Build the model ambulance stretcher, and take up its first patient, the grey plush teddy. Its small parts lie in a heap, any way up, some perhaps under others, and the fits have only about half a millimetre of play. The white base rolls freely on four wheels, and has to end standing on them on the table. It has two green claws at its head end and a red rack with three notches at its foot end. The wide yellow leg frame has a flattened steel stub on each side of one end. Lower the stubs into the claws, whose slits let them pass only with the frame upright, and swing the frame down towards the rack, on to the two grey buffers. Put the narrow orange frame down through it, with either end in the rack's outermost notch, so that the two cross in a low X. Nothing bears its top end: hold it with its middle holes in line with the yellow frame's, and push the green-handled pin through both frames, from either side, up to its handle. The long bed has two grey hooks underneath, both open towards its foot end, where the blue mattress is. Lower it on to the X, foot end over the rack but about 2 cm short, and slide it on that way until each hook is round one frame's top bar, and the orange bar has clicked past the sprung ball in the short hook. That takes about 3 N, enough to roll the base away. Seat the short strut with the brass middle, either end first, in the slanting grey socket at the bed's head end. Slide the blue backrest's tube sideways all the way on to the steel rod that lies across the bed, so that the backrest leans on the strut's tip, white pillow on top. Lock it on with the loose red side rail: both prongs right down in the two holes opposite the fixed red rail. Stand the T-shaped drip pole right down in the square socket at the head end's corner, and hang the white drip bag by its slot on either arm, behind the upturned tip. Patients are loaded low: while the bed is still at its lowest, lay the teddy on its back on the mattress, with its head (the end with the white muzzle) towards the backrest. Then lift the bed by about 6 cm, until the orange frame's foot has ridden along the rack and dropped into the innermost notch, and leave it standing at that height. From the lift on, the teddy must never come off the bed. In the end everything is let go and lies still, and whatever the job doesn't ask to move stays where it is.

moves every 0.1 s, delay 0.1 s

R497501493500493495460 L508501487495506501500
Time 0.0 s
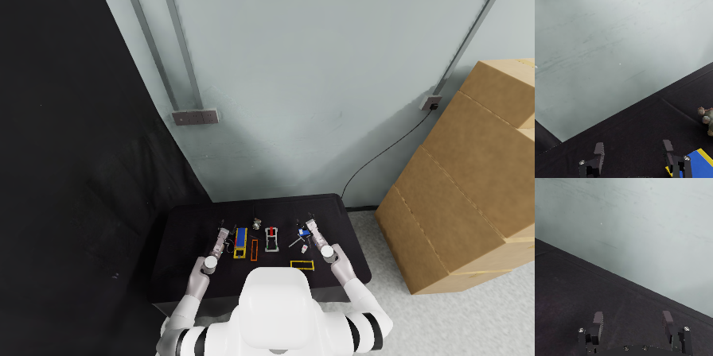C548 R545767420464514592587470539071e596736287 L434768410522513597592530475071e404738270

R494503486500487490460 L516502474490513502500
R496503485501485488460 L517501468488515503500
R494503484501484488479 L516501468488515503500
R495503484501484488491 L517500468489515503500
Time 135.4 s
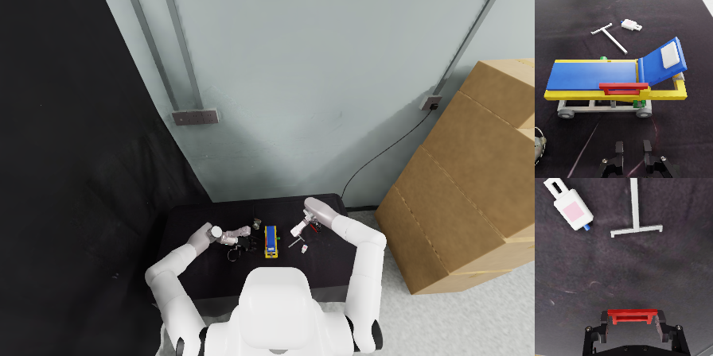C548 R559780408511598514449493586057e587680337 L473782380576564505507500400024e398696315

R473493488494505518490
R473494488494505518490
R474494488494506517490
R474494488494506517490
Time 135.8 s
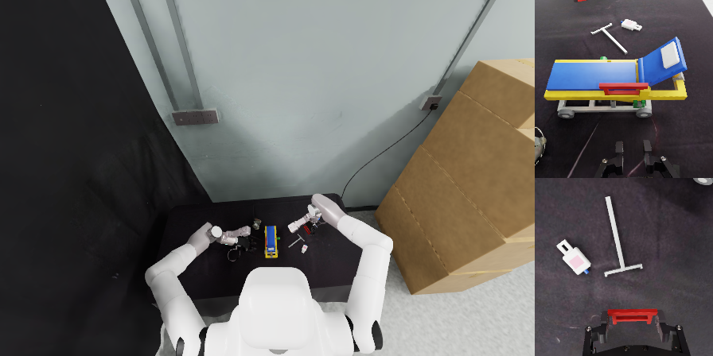C548 R548777403486599507459488590057e592681334 L473782380576564505507500400024e398696315

R473494487494505518490
R474494488494505518490
R474494488494505518490
R474494488495505518490
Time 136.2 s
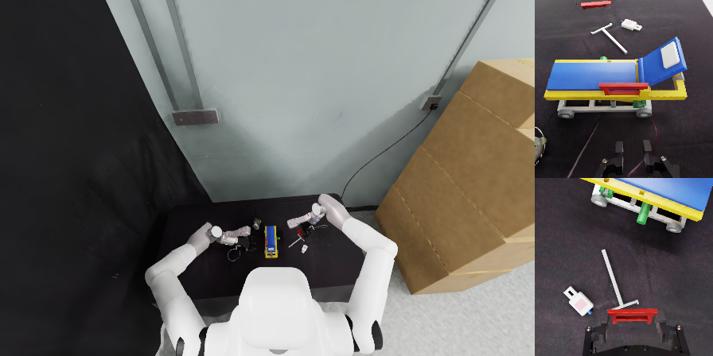C548 R536774398461592500469487594057e596684332 L473782380576564505507500400024e398696315

R474494488494506517490
R474494487494506517490
R473493488494505518490
R475494487494505518490
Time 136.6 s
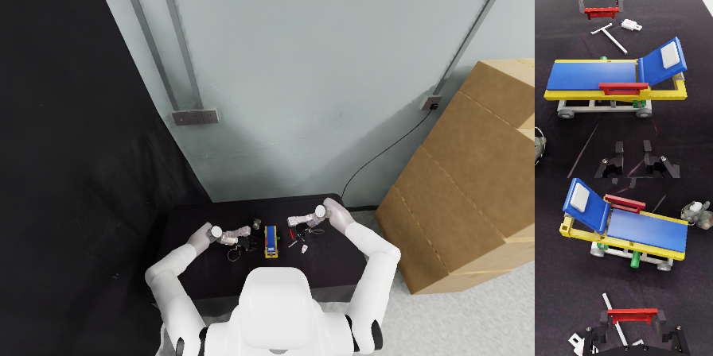C548 R525771393438579497480488597057e599689329 L473782380576564505507500400024e398696315

R474494488494506518490
R474494487494506518490
R475495487494505517490
R486498492496503510490
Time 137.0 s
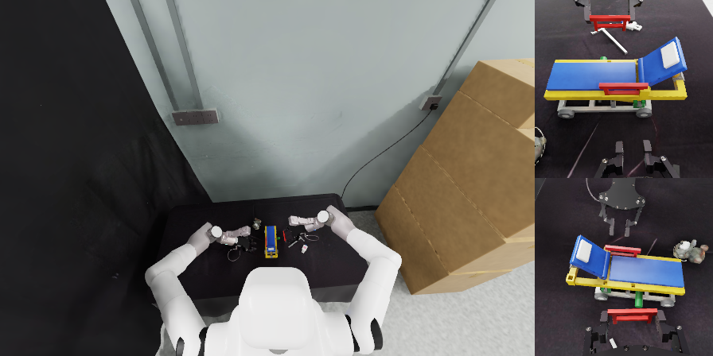C548 R514768388420560497491492599057e601695326 L473782380576564505507500400024e398696315

R488498494497502508490
R485494495497503510490
R485497493497503509490
R488498494498502507490
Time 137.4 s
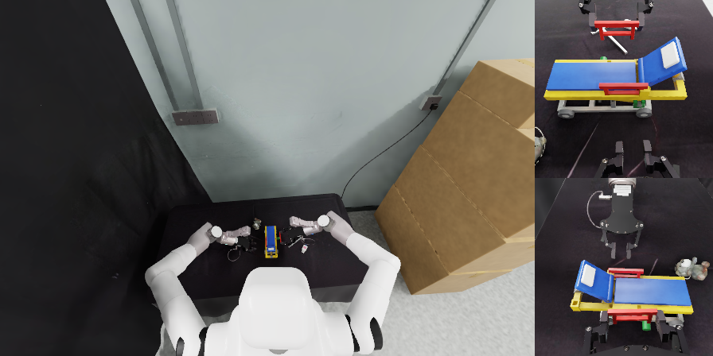C548 R509767385413550498495495600057e601698325 L473782380576564505507500400024e398696315

R491501497499501505490
R493504499499501504490
R493505499499501503490
R494505499
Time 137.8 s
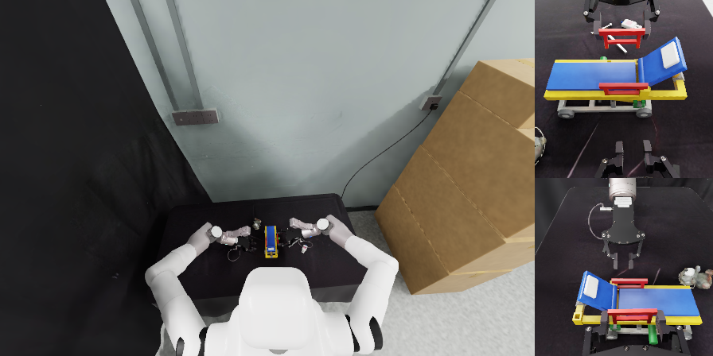C548 R506768384411545498496497600057e600701324 L473782380576564505507500400024e398696315

R494504500499501502490
R494505500499501503490
R496504500
R498501500
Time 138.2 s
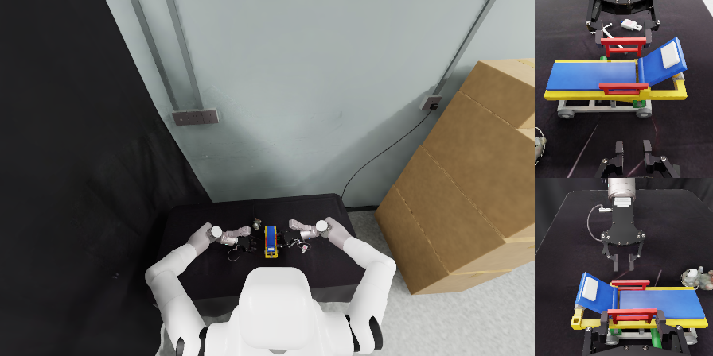C548 R505770384409542498497498600057e599703324 L473782380576564505507500400024e398696315

R498499501
R499499501
R499499501
R498499501
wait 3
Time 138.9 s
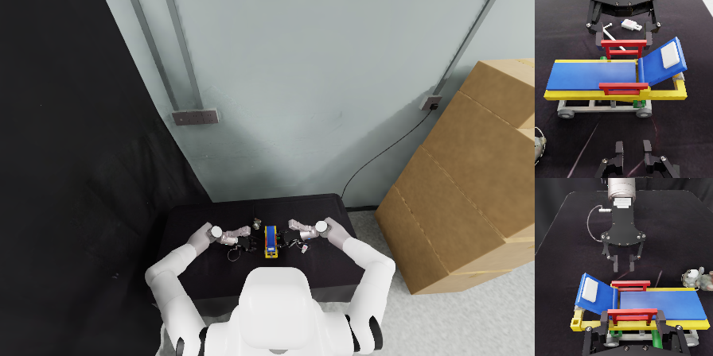C548 R504770384409542499497497600057e598703324 L473782380576564505507500400024e398696315

hold
R500502500
R501504500
R501505500
R500504500
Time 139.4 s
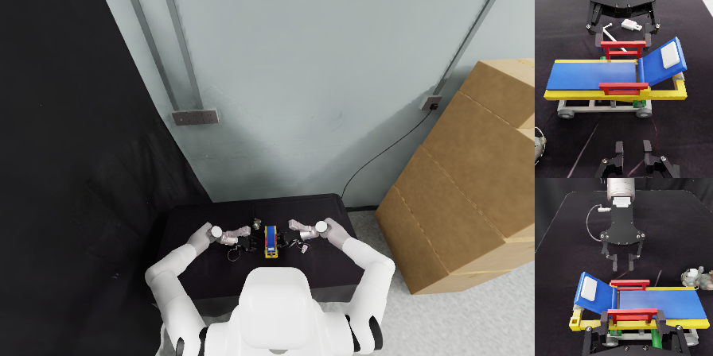C548 R505771384409542499498497600057e598704324 L473782380576564505507500400024e398696315

R500503499
R500502499
R500503499
R500503499
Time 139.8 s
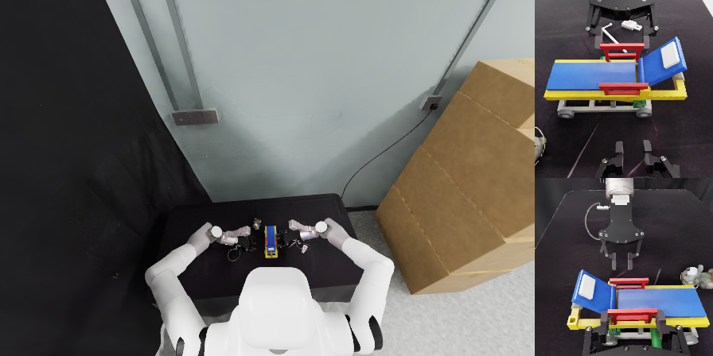C548 R504771384409542499498497600057e598704324 L473782380576564505507500400024e398696315

R500503498
R500503498
R500503498
R501504498
R501504499
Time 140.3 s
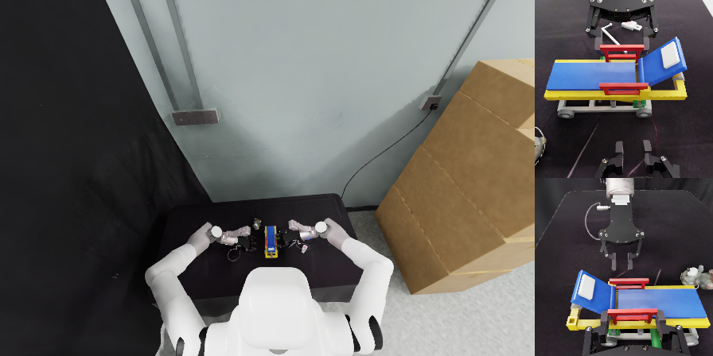C548 R504772385409541499498497600057e597704325 L473782380576564505507500400024e398696315

R501504498
R501504497
R501504497
R501503497
R501503497
R501503498
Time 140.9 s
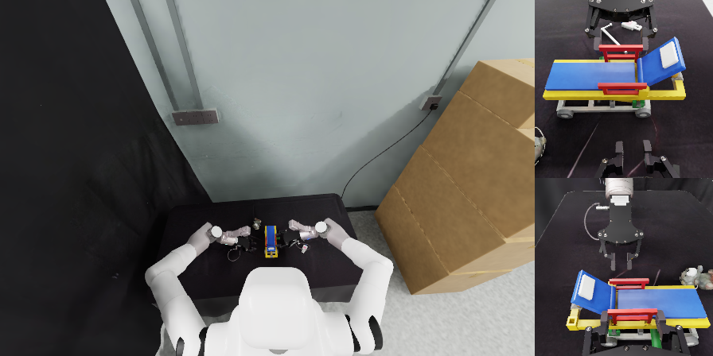C548 R504772385409541499498497600057e597705325 L473782380576564505507500400024e398696315

R501503499
R501503499
R501503499
R501503499
R501503499
R501503499
R501503499
R501502499
R501503499
R501503499
R501499499
R502496499
R502495500
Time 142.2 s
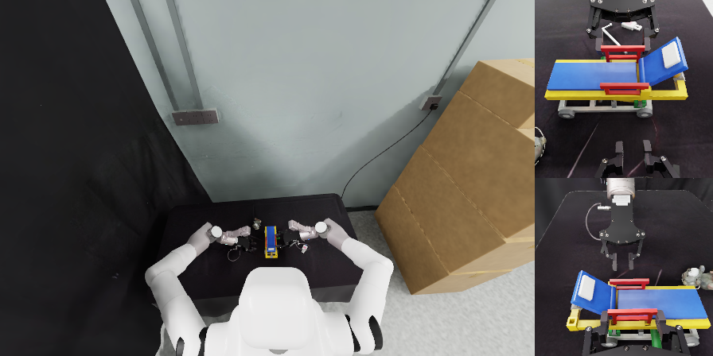C548 R504772384409542498497498600057e597704324 L473782380576564505507500400024e398696315

R501493502
R500494503
R500495503
R499495504
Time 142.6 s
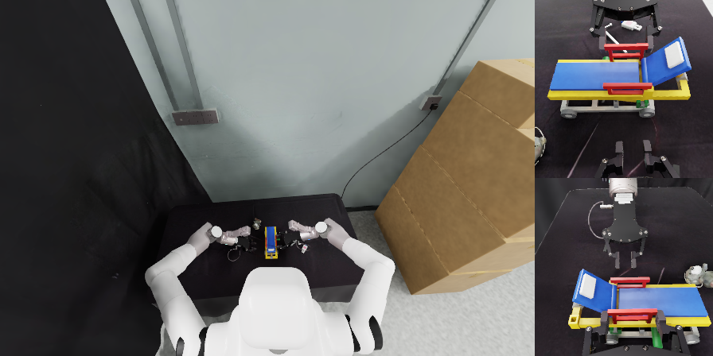C548 R505771383410543498497498600057e598704324 L473782380576564505507500400024e398696315

R499495504
R499495504
R499496503
R499497502
R499497502
R500498502
hold
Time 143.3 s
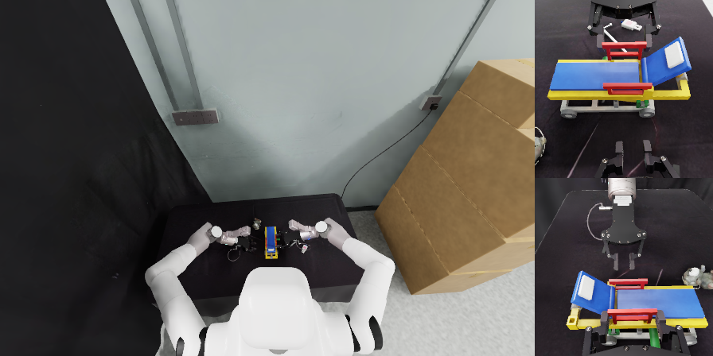C548 R505771384409542499497497600057e598704324 L473782380576564505507500400024e398696315

hold
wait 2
R500500497
R501499495500500501490
R501500496
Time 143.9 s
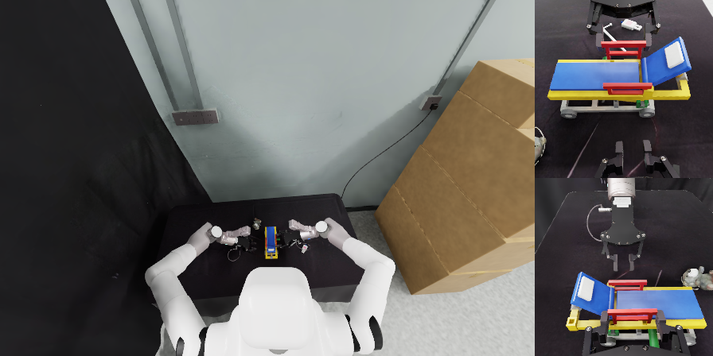C548 R505770383409541499497497600057e598704324 L473782380576564505507500400024e398696315

R501502498
R500502499
R500503499
R500502500
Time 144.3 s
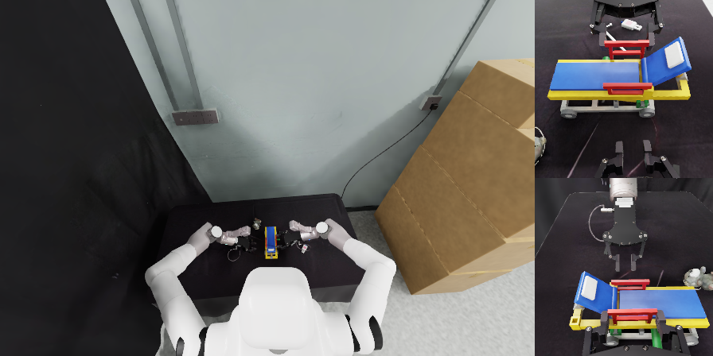C548 R505771383409541499498497600057e599704324 L473782380576564505507500400024e398696315

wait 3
R499501499
R499502499
R500502499
R500503500
R500503500
R500503499
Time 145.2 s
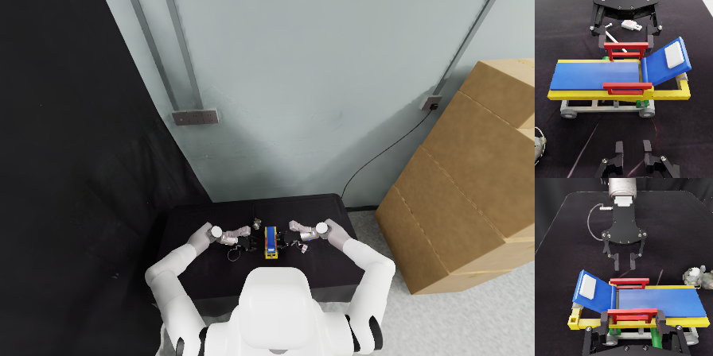C548 R505771383409541499498497600057e598704324 L473782380576564505507500400024e398696315

R500503499
R500503499
R500503499
R501503499
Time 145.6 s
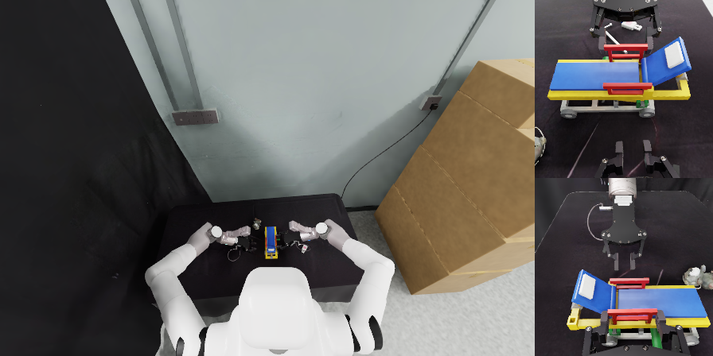C548 R504772383409541499498497600057e598704324 L473782380576564505507500400024e398696315

R501504498
R500505498
R500505498
R501504497
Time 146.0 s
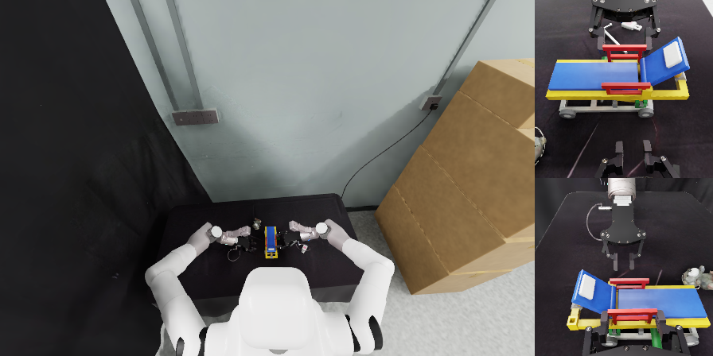C548 R504772384409540500498496600057e598705324 L473782380576564505507500400024e398696315

R501504497
R501504497
R501504497
R501504497
R501504497
R501504497
R501504497
R501504497
R501504497
R501504497
R501504497
R502501497
R502498497
R502496498
R502495500
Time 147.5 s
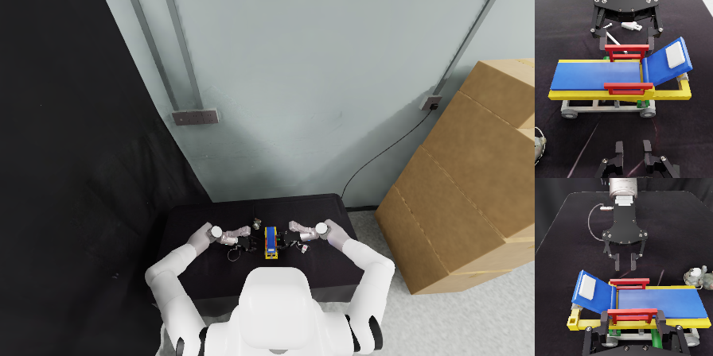C548 R504772383409541499498498600057e598704324 L473782380576564505507500400024e398696315

R501496501
R501499501
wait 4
R501500500
R501501499
hold
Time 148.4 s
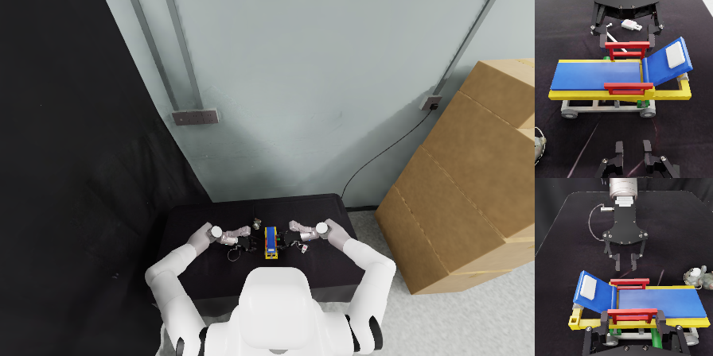C548 R505771383409541499498497600057e599704324 L473782380576564505507500400024e398696315

R500502499
R499503499
R499503499
R499503499
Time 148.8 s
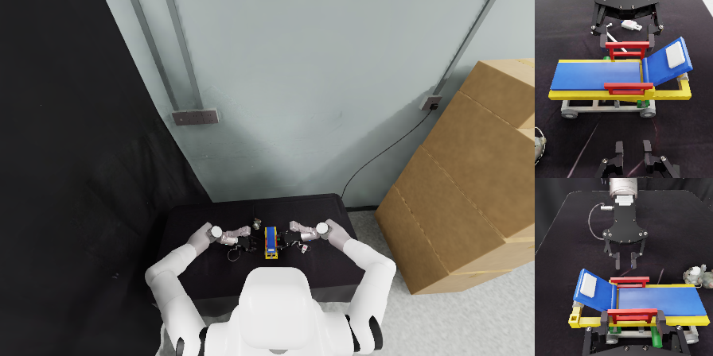C548 R505772383409541499498497600057e599704324 L473782380576564505507500400024e398696315

R499503500
R498503500
R498503499
R498504498
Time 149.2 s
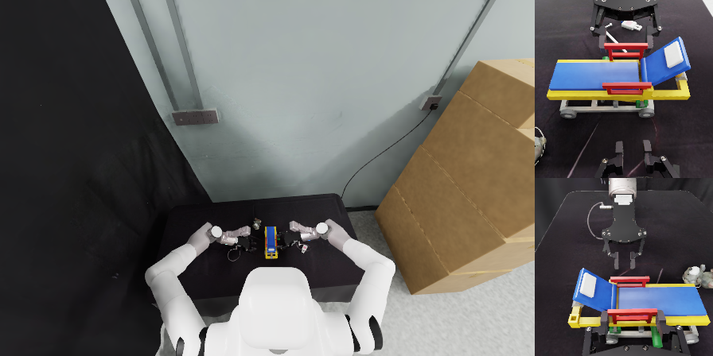C548 R505772383409541499498497600057e598704324 L473782380576564505507500400024e398696315

R499504498
R499504497
R499504497
R499504497
R499504497
R499504497
R500504497
R500504497
R500504497
R500504497
R500504497
R500504497
R500504498
R500504498
R500504497
R500504497
R500504497
R500500497
R501497497
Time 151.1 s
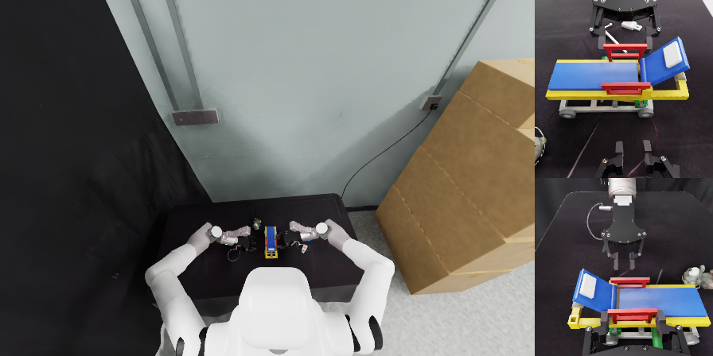C548 R505772383409541499498497600057e598704324 L473782380576564505507500400024e398696315

R501496498
R501494501
R500496501
R500499501
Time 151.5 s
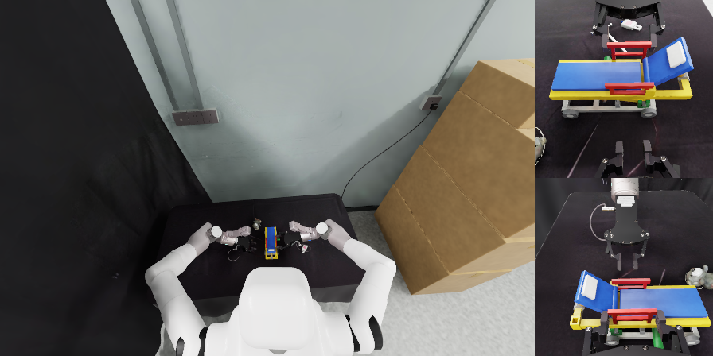C548 R505771382409541499497498600057e599704323 L473782380576564505507500400024e398696315

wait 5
R500501500500500501490
hold
R499502500
R498501500
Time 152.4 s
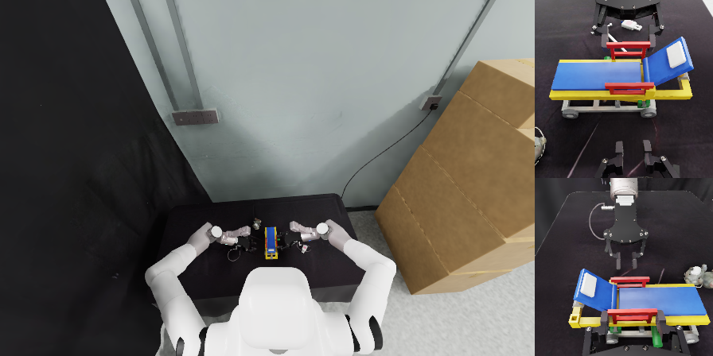C548 R505772382409541499498497600057e599704323 L473782380576564505507500400024e398696315

R498501499
R499501499
R499502499
R499502499
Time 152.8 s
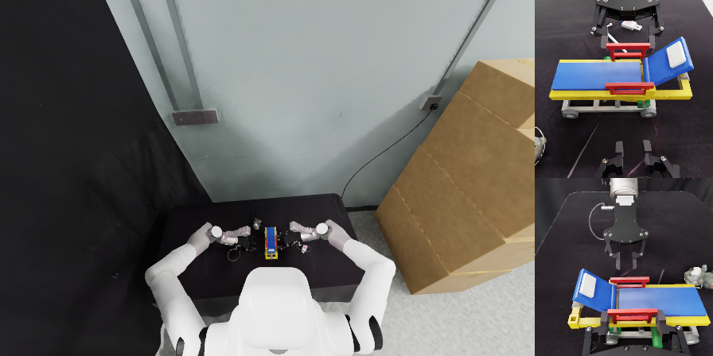C548 R505772383409540499498497600057e599704323 L473782380576564505507500400024e398696315

R499503499
R499503499
R499504499
R499504498
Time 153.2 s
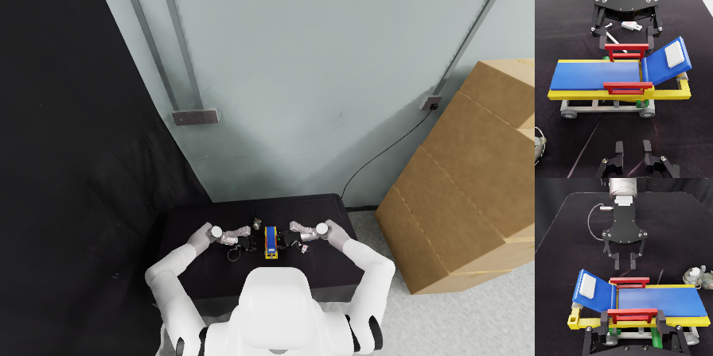C548 R505772383408540499498497600057e598705324 L473782380576564505507500400024e398696315

R500504497
R501503498
R500501499
hold
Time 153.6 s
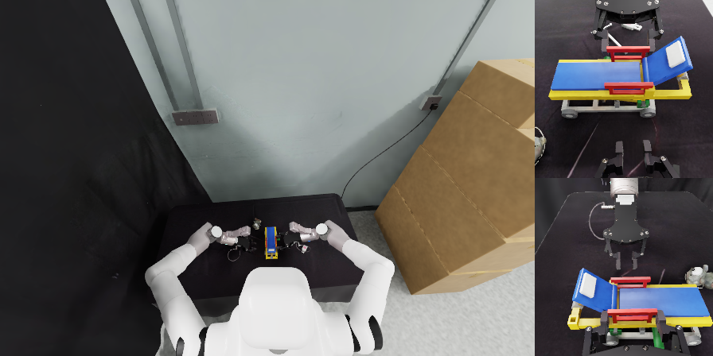C548 R504773382408540499498497600057e598705324 L473782380576564505507500400024e398696315

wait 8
R500501501
R500503501
R500503500
R500503499
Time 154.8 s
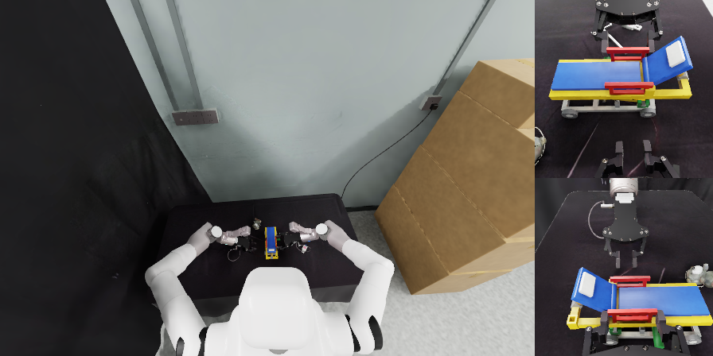C548 R504773382409540499498497600057e598705324 L473782380576564505507500400024e398696315

R500503500
R500503500
R500502500
hold
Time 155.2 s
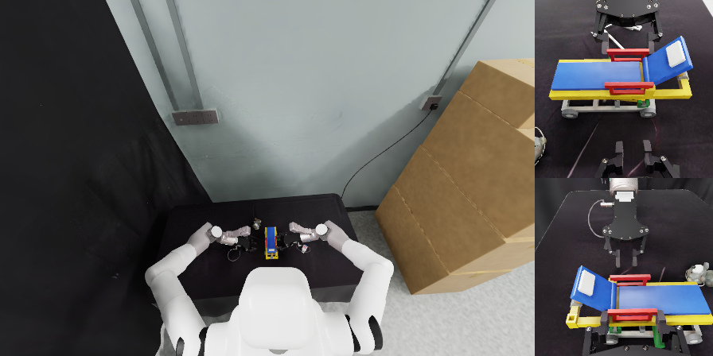C548 R504774383409540499498497600057e597706324 L473782380576564505507500400024e398696315

hold
hold
R500501499500500500514
R500501499500500500511
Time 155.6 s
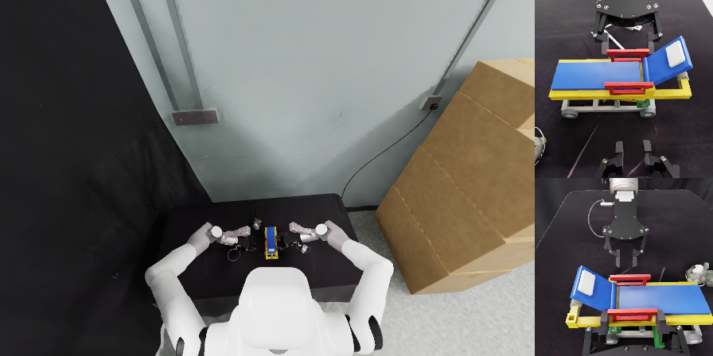C548 R505774383409540499498497600058e597706324 L473782380576564505507500400024e398696315

R500500500500500500507
hold
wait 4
R505497500 L502500486500496500500
R511495500 L505499471500491500500
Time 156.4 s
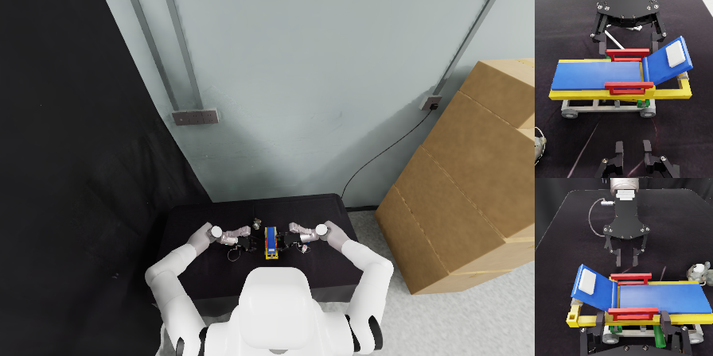C548 R505774382409541499497497600067e598705324 L473782380576564508510501400024e395695312

R513495501 L505499464499491499500
R514496503502498496500 L506498463499491499500
R515497503504496492500 L505499463500490500500
R515497504504495491500 L506499462499491500500
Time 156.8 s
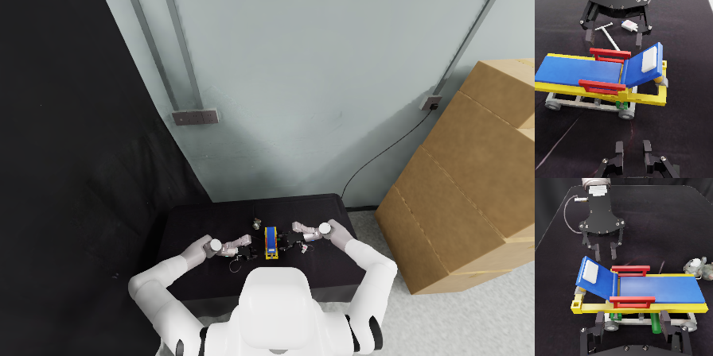C548 R511773383411546498495495600067e600703323 L474782366574564520525501403024e386693302

R512501503503495490500 L506499462499490499500
R510503504504495488500 L506499462499489499500
R508502503504494489500 L506500461498491499500
R508502503505493487500 L505500477499496499500e494504483
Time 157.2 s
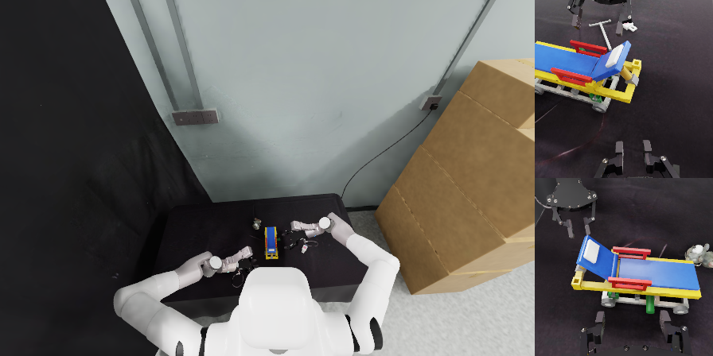C548 R515774384419558494487492599067e600698325 L475781354571564530538501408024e380692293

R510505504505492484500 L502501491e498504492
R510503505506491484500
R510503506506491484500
R510504505506492484500
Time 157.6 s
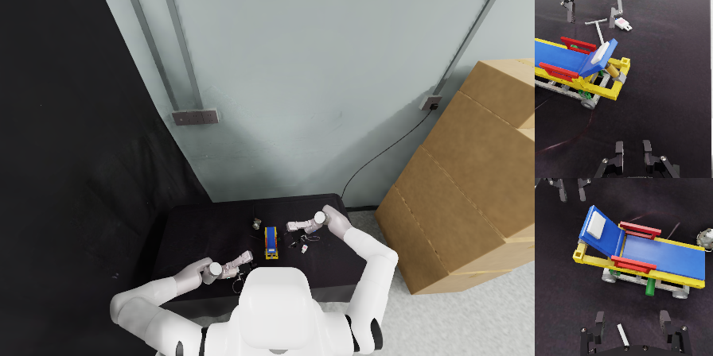C548 R521776387438578491472489595067e597692329 L476781351570564531540500408024e379693289

R510504505506492484500
R510504504506491483500
R510503505506491483500
R510503504505491484500
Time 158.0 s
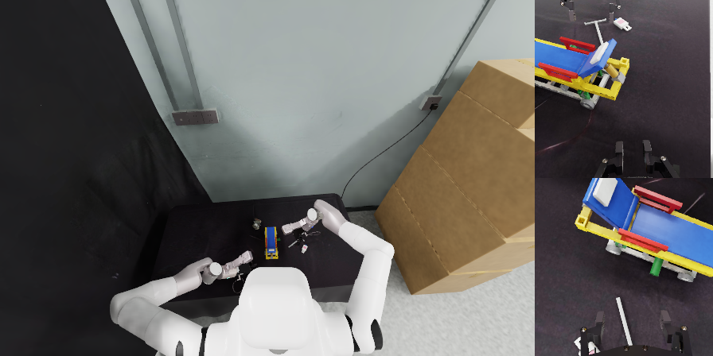C548 R526778389460591492458489590067e593687333 L476781350571564531540500408024e379693289

R511504504505492483500
R505503502503495490500
R503502502503495492500
R509504503504495490500
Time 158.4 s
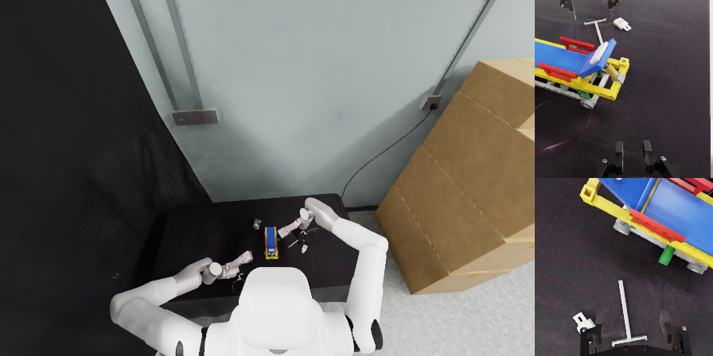C548 R529779391476597494450493586067e589684336 L476781350571564531540500408024e379693289

R506502502503495490500
R503502500501497494500
R503502501502497494500
R508503503503496492500
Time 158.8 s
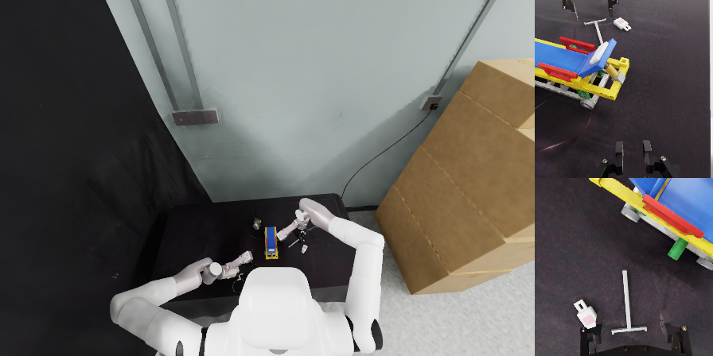C548 R532780392489599498444496583067e585682337 L476781350571564531540500408024e379693289

R506502502503495491500
R505502501502496492500
R502501499501497495500e492493503
Re495494502
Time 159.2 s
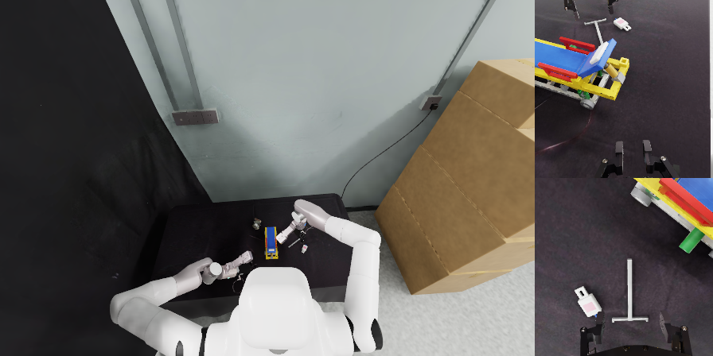C548 R534781393499600500439499580067e582680339 L476781350571564531540500408024e379693289

hold
hold
hold
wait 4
R499500500500500500460
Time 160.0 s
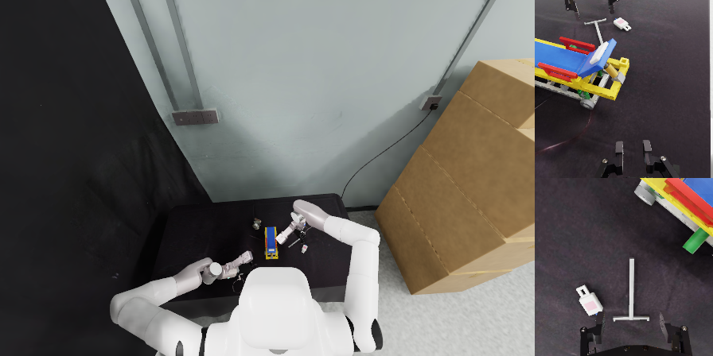C548 R534781393500600500439500579067e582679339 L476781350571564531540500408024e379693289

R500500500500500500460
R500500501500500500460
R500500501500500500479
R500500500500500500491
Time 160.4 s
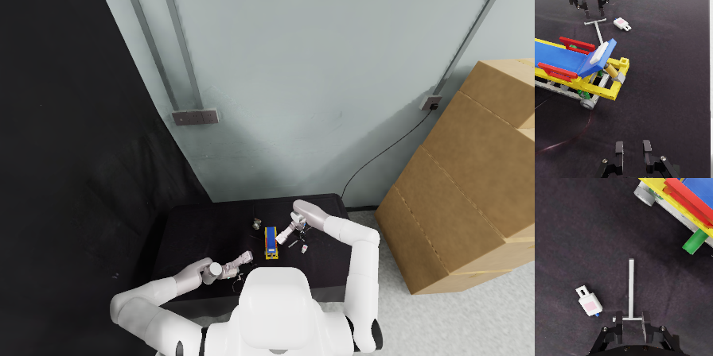C548 R534781393500600501439499579015e581679339 L476781350571564531540500408024e379693289

hold
hold
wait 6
R500510500
R500518500
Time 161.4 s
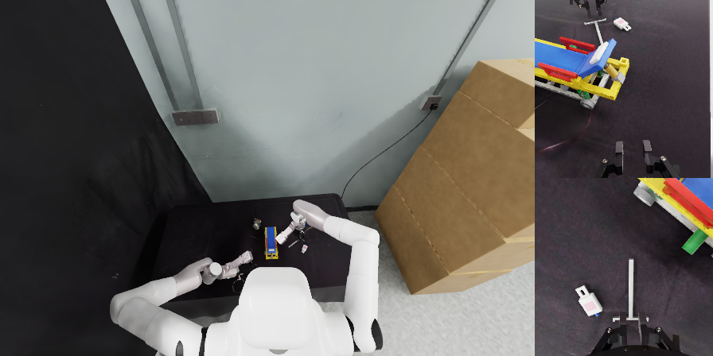C548 R534782393499600501439499579014e581680339 L476781350571564531540500408024e379693289

R500520499
R500512500
R500509501
R501509501
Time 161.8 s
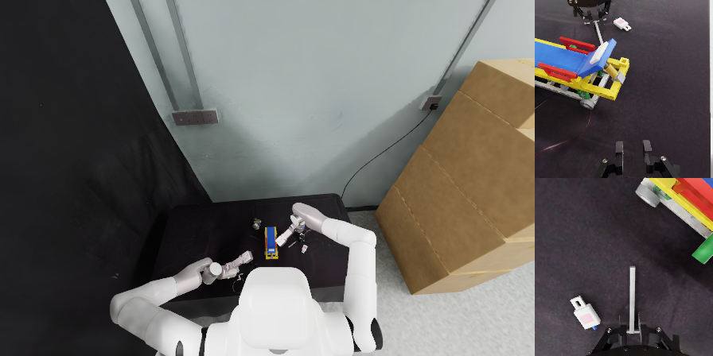C548 R534787393500600500439499579014e580683339 L476781350571564531540500408024e379693289

R501510500
R500509501
R500507501
R500507500
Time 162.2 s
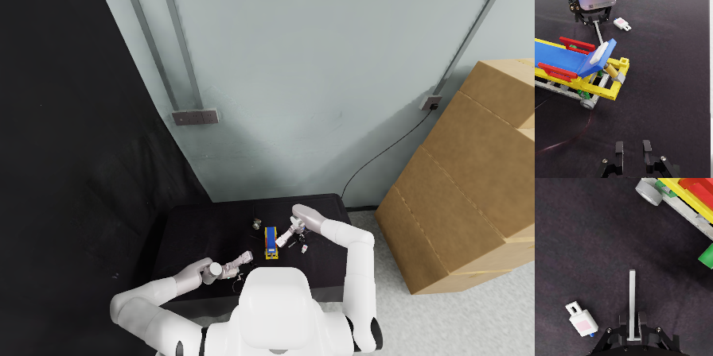C548 R534791393500600500439499579014e578685340 L476781350571564531540500408024e379693289

R501507500
R500506500
R500503501
hold
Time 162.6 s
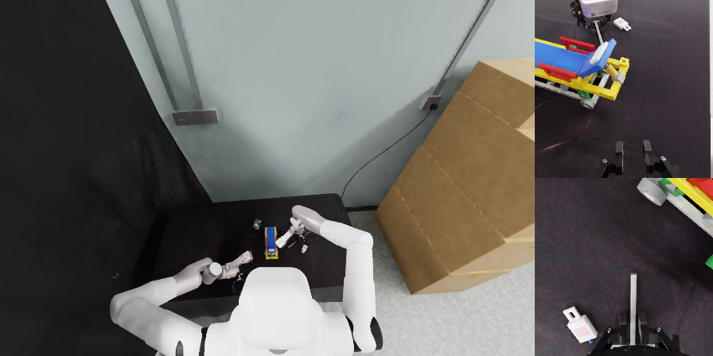C548 R534793393500600500439500579014e578686340 L476781350571564531540500408024e379693289

hold
hold
R501500501500500500486
R501500500500500500486
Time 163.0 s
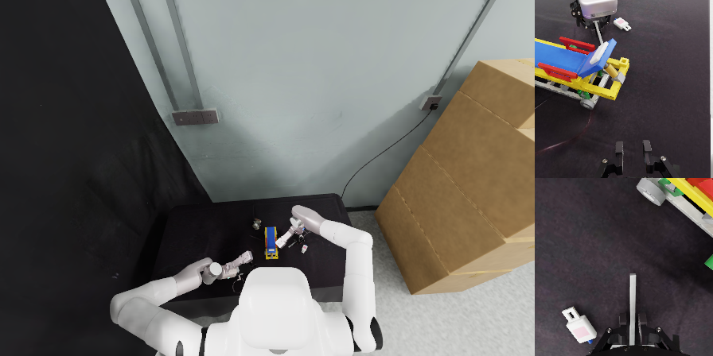C548 R534793393500600500439500579010e578686340 L476781350571564531540500408024e379693289

R500500500500500500495
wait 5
R500494500
R500488500
R501477501
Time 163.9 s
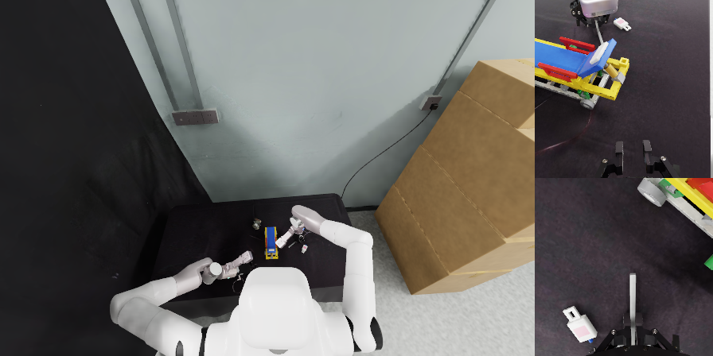C548 R534791393500600500439500579005e578685340 L476781350571564531540500408024e379693289

R500470501
R499479502
R499492501
hold
